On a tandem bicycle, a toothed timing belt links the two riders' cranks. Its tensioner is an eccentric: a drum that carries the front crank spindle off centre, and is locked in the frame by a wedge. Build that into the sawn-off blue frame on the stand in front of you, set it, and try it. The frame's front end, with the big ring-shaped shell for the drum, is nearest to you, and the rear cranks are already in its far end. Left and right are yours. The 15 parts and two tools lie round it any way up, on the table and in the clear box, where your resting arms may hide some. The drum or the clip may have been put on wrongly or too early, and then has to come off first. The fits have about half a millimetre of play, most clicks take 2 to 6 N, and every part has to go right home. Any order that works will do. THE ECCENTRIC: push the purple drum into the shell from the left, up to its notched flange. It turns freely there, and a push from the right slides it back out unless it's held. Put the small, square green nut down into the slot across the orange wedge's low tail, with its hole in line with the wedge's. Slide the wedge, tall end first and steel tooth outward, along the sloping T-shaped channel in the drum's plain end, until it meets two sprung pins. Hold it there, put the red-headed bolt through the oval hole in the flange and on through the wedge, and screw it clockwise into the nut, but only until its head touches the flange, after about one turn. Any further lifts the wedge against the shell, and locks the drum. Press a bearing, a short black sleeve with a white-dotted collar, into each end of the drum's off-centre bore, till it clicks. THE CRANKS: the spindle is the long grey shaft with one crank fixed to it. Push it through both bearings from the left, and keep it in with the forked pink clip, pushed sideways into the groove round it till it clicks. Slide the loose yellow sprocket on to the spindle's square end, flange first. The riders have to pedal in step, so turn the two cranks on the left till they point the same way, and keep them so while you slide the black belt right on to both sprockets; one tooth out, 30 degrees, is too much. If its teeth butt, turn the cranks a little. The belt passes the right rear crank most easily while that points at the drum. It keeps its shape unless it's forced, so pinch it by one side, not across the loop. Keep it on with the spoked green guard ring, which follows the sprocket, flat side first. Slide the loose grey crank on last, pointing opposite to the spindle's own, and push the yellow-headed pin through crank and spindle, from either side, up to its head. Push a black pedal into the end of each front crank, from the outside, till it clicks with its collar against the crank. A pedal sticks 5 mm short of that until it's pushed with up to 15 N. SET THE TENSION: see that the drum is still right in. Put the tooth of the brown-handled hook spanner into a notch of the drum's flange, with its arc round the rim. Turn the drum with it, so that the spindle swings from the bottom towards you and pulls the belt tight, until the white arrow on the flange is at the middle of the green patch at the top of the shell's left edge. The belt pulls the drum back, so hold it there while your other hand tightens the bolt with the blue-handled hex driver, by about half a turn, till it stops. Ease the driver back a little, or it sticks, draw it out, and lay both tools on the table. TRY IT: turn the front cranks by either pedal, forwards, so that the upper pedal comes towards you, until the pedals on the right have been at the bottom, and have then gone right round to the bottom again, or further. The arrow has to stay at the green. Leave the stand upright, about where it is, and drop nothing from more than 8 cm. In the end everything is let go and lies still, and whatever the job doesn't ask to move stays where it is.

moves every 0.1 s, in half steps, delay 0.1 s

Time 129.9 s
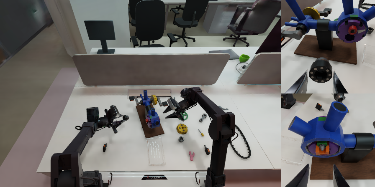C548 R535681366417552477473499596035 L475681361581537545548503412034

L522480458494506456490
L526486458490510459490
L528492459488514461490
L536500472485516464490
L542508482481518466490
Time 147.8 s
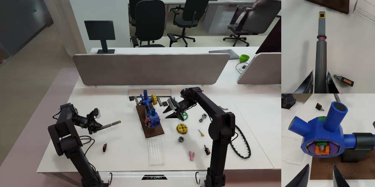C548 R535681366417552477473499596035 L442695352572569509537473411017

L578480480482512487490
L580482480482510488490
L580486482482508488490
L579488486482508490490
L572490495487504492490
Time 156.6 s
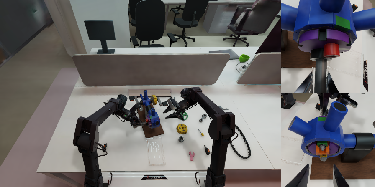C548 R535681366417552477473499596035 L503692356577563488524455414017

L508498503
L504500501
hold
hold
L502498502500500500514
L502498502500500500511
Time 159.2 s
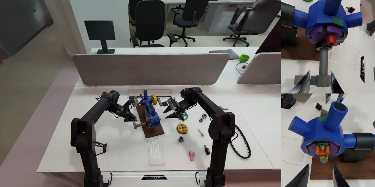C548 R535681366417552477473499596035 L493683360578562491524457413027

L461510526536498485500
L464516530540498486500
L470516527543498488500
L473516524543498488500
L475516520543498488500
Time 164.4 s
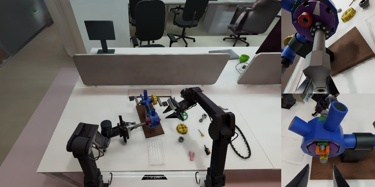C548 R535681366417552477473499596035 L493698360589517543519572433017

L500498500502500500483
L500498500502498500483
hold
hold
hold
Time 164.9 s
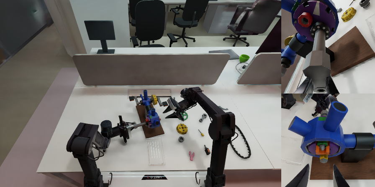C548 R535681366417552477473499596035 L493698360588517543519572434017

hold
L500498502500500502490
L501498504
L503498504499500504490
L503498504
L503500504499500504490
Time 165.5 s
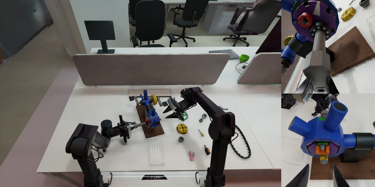C548 R535681366417552477473499596035 L493698360588518543518572433017

L503500504
L503500504499500504490
L503498504
L501500504
hold
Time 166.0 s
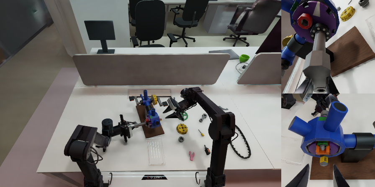C548 R535681366417552477473499596035 L494698361588521543516571432017

hold
hold
hold
hold
L513500506
L525500508
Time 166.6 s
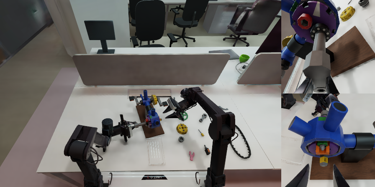C548 R535681366417552477473499596035 L494698361588521543516572432017

L532500511
L530500512
L519500507
L517500506
L517500506
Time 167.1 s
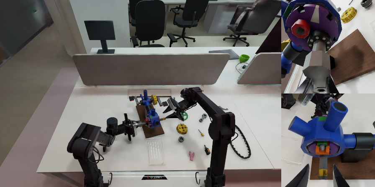C548 R535681366417552477473499596035 L500698363588521543516572432017

L517500508
L515500506
L515500504
L515500504
L515500504
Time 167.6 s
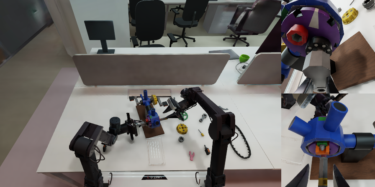C548 R535681366417552477473499596035 L504698364588521543516572432017

L509500505
L505500503
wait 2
L500500500
hold
L498498502510500503490
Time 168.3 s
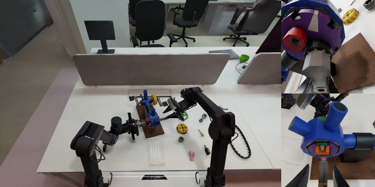C548 R535681366417552477473499596035 L506698364588521543516572432017

L497494505521500507490
L497492507534500509490
L497490507538500511490
L497488507540500510490
L497488507540500510490
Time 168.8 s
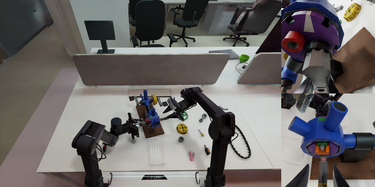C548 R535681366417552477473499596035 L505697365587517546512584447017

L497488505542498510490
L497486505542498512490
L499486504542498512490
L499486504540500512490
L498486502540500510490
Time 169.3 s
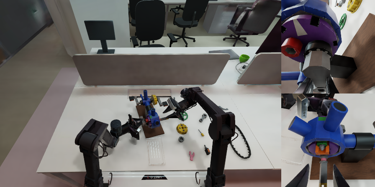C548 R535681366417552477473499596035 L505694367586509550505596474017

L496486503540498510490
L496486503538498511490
L498486500536498511490
L498492500523498507490
L498494500512498502490
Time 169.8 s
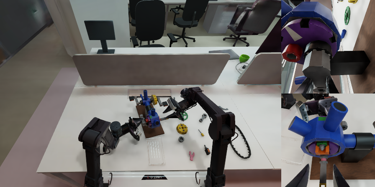C548 R535681366417552477473499596035 L505692367585502552498600500017

L506486497508502499490
L515476494510506497490
L512478496510506497490
L510480497510504499490
L510480497510504499490
L510480497508504497490
L510480497508504497490
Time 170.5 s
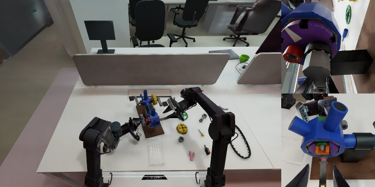C548 R535681366417552477473499596035 L505691367586501552497600503017

L510480497508504497490
L510480497508504497490
L510480497508504497490
L510480497508504497490
L510480497508504497490
L510480497508504497490
L509480495508504497490
L510480497508504497490
R518492510504500501518 L510480497508504497490
R535482521510502503518 L509480495508504497490
R558476522514506502511 L510480497508504497490
R571476518514510500500 L510480497508504497490
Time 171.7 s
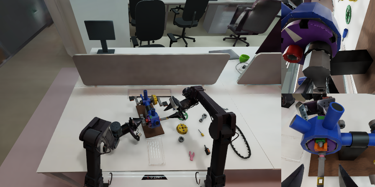C548 R538679368417552480474495596052 L505691367586501552497600503017

R560480509512508498500 L510482497508504497490
R560484497509512495500 L508482497508504497490
R564488484507514493500 L508480497508504497490
R576488483507518491500 L508482497508504497490
R575496475505522491500 L510482497508504497490
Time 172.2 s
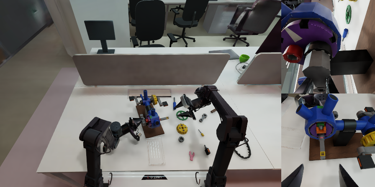C548 R554675369416554493485489598053 L505691367586501552497600504017

R571506463501522490500 L510482497508504497490
R567508460499522490500 L508482497508504497490
R560516455496524488500 L508482497508504497490
R551526450496526488500 L508482497506504497490
R545528449494526489500 L508482497506504497490
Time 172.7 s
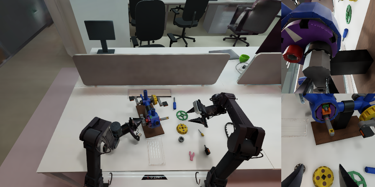C548 R570677359420559508503491600053 L505691367586500552497600504017

R537538452493526491500 L510482497506504497490
R531548451493526491500 L510482497506504497490
R527552450493526491500 L508482497506504497490
R520556457493526491500 L508482497506504497490
R512562460491524491500 L508482497506504497490
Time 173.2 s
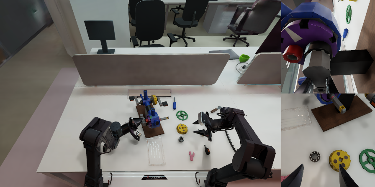C548 R576686346426565520523496597053 L505691367586500552497600504017

R509566464491524491500 L508482497506504497490
R507542481495516493500 L508482497506504497490
R499540492497512494500 L510482497506504497490
R492546497497512496500 L508482497506504497490
R489550496495512495500 L508482497506504497490
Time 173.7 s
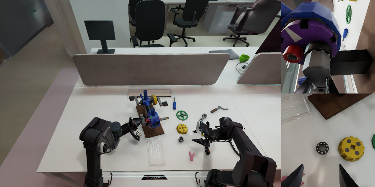C548 R576698339432569525535500594053 L505691367586500552497600504017

R492540501499510494500 L508482497506504497490
R499522504499506496500 L508482497506504497490
R495516507 L508482497506504497490
R491516509 L510482497506504497490
R491518509 L508482497506504497490
